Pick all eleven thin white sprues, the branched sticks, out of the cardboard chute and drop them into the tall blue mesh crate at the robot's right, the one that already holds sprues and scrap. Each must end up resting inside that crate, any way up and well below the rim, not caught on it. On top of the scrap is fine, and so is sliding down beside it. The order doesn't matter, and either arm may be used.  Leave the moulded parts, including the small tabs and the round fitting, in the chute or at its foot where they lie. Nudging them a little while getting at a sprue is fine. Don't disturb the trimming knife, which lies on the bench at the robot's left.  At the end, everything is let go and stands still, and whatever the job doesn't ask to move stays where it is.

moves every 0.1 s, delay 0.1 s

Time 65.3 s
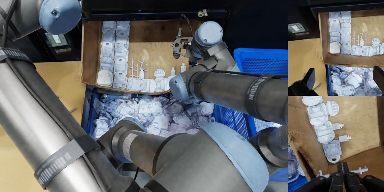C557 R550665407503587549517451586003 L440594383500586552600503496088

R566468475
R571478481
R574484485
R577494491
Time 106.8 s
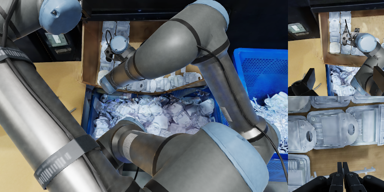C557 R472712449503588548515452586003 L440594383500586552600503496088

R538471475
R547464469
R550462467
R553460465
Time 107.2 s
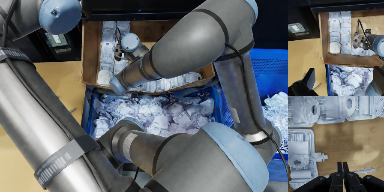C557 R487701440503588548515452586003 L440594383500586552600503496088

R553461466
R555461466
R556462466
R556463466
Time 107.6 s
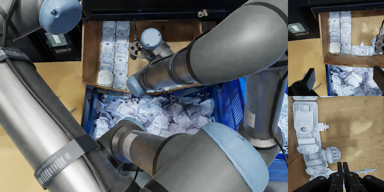C557 R507686428503587548515452586003 L440594383500586552600503496088

R557464467
R558465468
R559466468
R560467469
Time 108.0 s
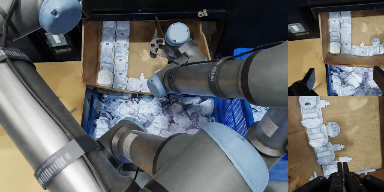C557 R528673416503587548515452586003 L440594383500586552600503496088

R561468470
R563470472
R564473473
R567476476
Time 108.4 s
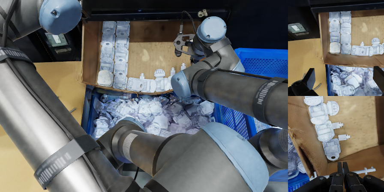C557 R551661406502587548515452586003 L440594383500586552600503496088

R568478477
R570485483
R572490487
R574498492
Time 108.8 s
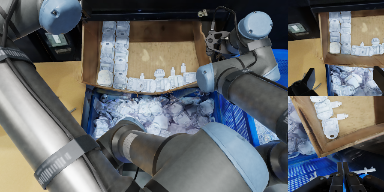C557 R577654399503588548515452586003 L440594383500586552600503496088

R574502493
R573511492
R572516491
R569526490
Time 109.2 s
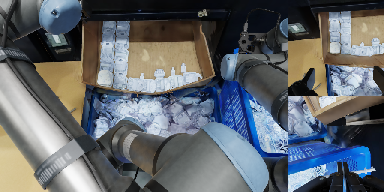C557 R604656397503588548515452586003 L440594383500586552600503496088

R567532489
R554536489
R544536490
R528529493
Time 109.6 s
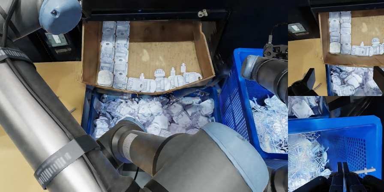C557 R627667393503587548515452586003 L440594383500586552600503496088

R521524494
R510514496500500500515
R507509498500500500515
R502504499500500500514
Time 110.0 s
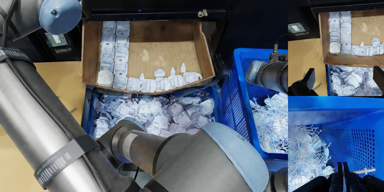C557 R634675392503587548515452586009 L440594383500586552600503496088

R501502500
hold
hold
hold
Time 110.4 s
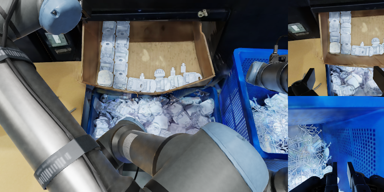C557 R634675392503587548515452586017 L440594383500586552600503496088

R492491502500500500508
R484482505500500500508
R469469508500500500508
R461464510
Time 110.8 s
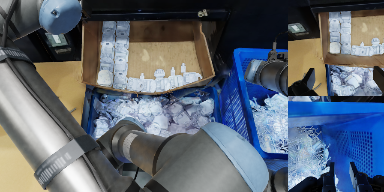C557 R631671392503588548515452586025 L440594383500586552600503496088

R448461512
R441464512
R443473510501510506500
R451482507501520511500
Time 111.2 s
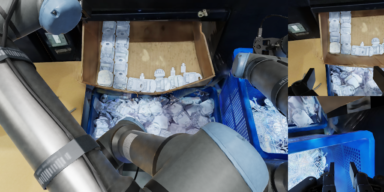C557 R612658396503587548517452586025 L440594383500586552600503496088

R458491505501528516500
R459493504501529516500
R457496504501531517500
R454496504502531517500
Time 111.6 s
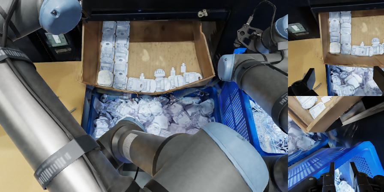C557 R595654398502587548553458574025 L440594383500586552600503496088

R449500505502531517500
R447502505502530517500
R445508507501531517500
R445512509501531517500
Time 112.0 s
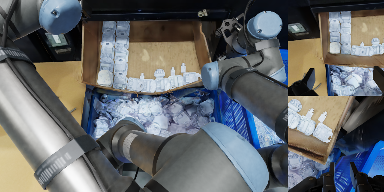C557 R577654399503587549585472545025 L440594383500586552600503496088

R445520513501531517500
R445523516501530517500
R446529519501526515500
R445532521501522512500
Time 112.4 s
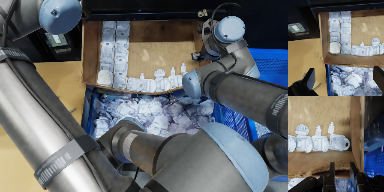C557 R556661404503587549599492508025 L440594383500586552600503496088

R444536524501512507500
R444538525500504503500
R445542526
R447543527
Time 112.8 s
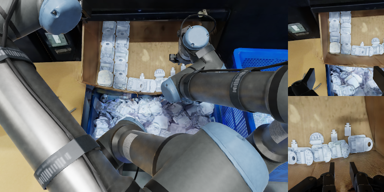C557 R536674412502587549600501494025 L440594383500586552600503496088

R448545528
R450545529
R451547529
R452548529
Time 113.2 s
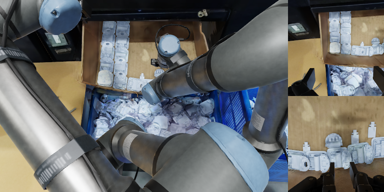C557 R517691421502587548600501494025 L440594383500586552600503496088

R452549529
R453549530
R459544527
R465539524
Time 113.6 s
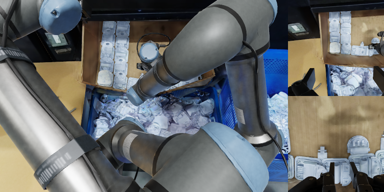C557 R499708432502587548600501494025 L440594383500586552600503496088

R474529517
R479523514
R487514508
R491510506
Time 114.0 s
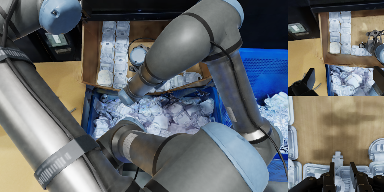C557 R490719438502588548600501494025 L440594383500586552600503496088

R496504502
R498502501
hold
hold
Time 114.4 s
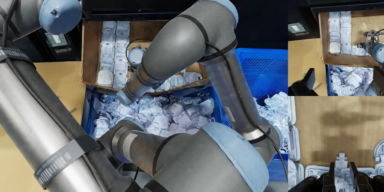C557 R488720439502587548600501494025 L440594383500586552600503496088

R501505506500501500500
R502510511500502501500
R504518519
R504523521500502501500
R503522518
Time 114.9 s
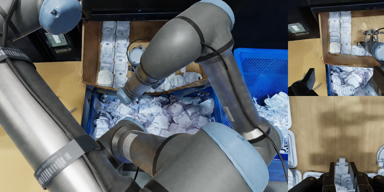C557 R489725443502587548600502492026 L440594383500586552600503496088

R502518512
R501511506
R501507504
R500502502500500500475
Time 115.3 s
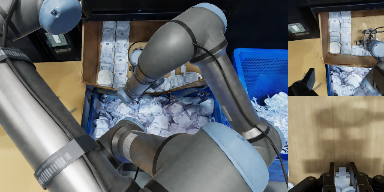C557 R489731447503587548600502491026 L440594383500586552600503496088

R501501502500500500475
R500501501500500500476
R501501501500500500491
hold
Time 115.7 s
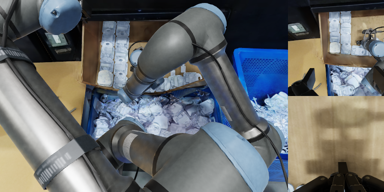C557 R489731448503587548600502492000 L440594383500586552600503496088

hold
R500499504
R500497507
R500495510
R501494510
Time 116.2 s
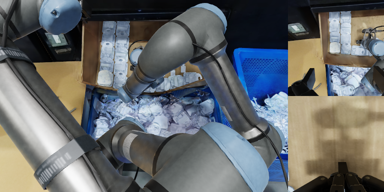C557 R489730449502587549600502491000 L440594383500586552600503496088

R501494510
R500494509
R500495506
R500497503
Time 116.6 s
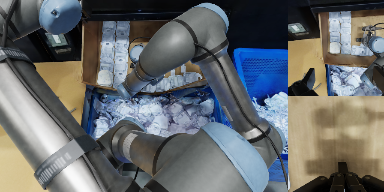C557 R489729452503588548600502491000 L440594383500586552600503496088

hold
hold
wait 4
R500500499500500500537
R499501498500500500537
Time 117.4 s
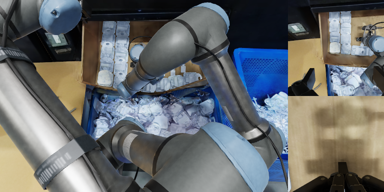C557 R489728453502587548600502491001 L440594383500586552600503496088

R499501497500500500535
R499501497500500500523
R500502497500500500511
R500502497
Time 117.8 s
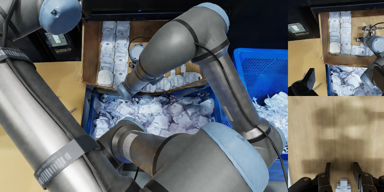C557 R489728452502588548600502491037 L440594383500586552600503496088

R499502497
R499502496
R499502496
R500502496
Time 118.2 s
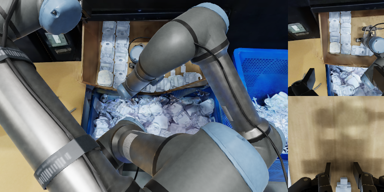C557 R489729451502587548600502491037 L440594383500586552600503496088

R499502497
R499502497
R499502497
R500502497
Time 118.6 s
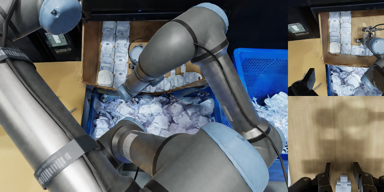C557 R489729451502587548600502491037 L440594383500586552600503496088

R500502497
R500502497
R500502497
R499502497
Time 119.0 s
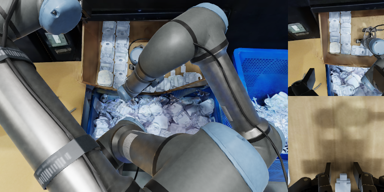C557 R489729450502587548600502491037 L440594383500586552600503496088

R499502497
R499503496
R500503496
R500503496
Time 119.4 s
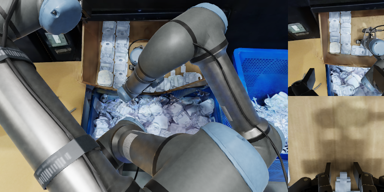C557 R489730449502587548600502491037 L440594383500586552600503496088

R500503497
R500503497
R500503497
R500503497
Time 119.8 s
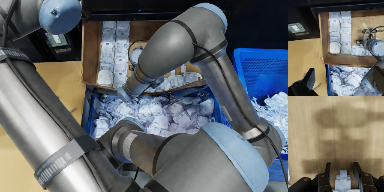C557 R489730448502587549600502491037 L440594383500586552600503496088

R500503497
R500504497
R500504496
R500505496
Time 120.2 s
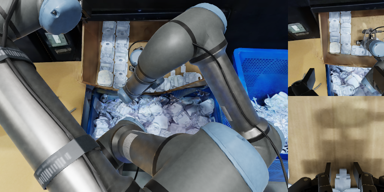C557 R489731448502587549600502491037 L440594383500586552600503496088

R500504496
R500504497
R500504496
R500504497
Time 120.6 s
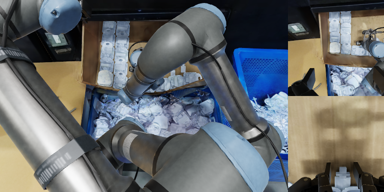C557 R489731447502587549600502491037 L440594383500586552600503496088

R500504497
R500504498
R499504498
R500504498
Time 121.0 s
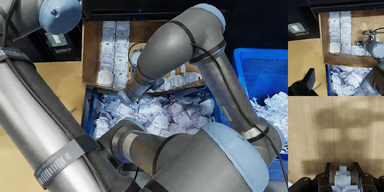C557 R489732447502587549600502491037 L440594383500586552600503496088

R500503498
R500502498
R500502498
R500502499
hold
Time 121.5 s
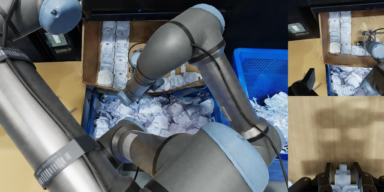C557 R489732446502587548600502491037 L440594383500586552600503496088

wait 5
R500501500
R501502501
hold
hold
R500500500500500500463
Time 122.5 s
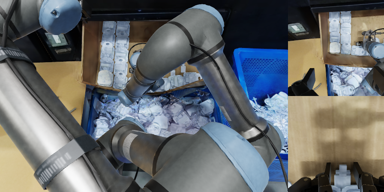C557 R489733446502587548600502491037 L440594383500586552600503496088

R500500500500500500463
R500500500500500500465
R500500500500500500476
R500500500500500500476
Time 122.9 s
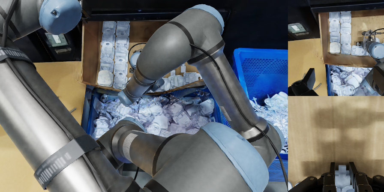C557 R489733446502587548600502492024 L440594383500586552600503496088

R500500500500500500476
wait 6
R500498503
R500496506
R500494510
R500492512
R500492511
R500492510
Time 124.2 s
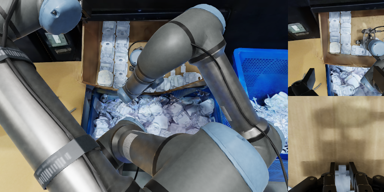C557 R489731449503587548600502492024 L440594383500586552600503496088

R500495506
R500497503
hold
hold
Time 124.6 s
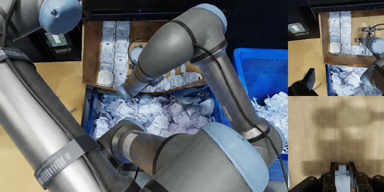C557 R489730451502587548600502491024 L440594383500586552600503496088

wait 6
R500499500500500500540
R500499500500500500540
R500499499500500500540
R500499499500500500540
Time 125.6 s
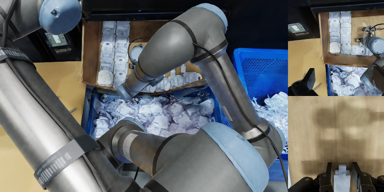C557 R489730452502587549600502491040 L440594383500586552600503496088

R500493495500500500540
R499486492500500500530
R501474484500500500519
R503465480500500500507
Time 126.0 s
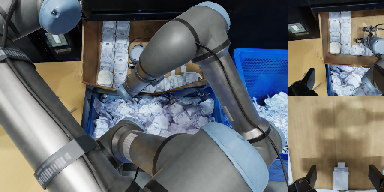C557 R489726449502587549600502491084 L440594383500586552600503496088

R508458476
R511457476
R515457475
R516458475
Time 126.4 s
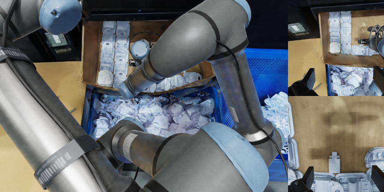C557 R493711441502587548600502491088 L440594383500586552600503496088

R515465479
R512472483
R508483489
R506488492
